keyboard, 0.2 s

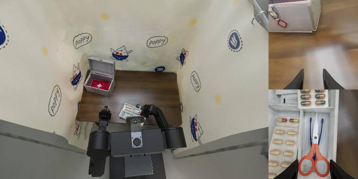R 69 1226 426, -38 91 15, 37 0 93, 46. L -253 1200 448, -4 53 85, 98 18 -7, 29. Camera 1296, 0 88 48, 100 0 0

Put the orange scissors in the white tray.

R> a1 f5 w1 j1 x3
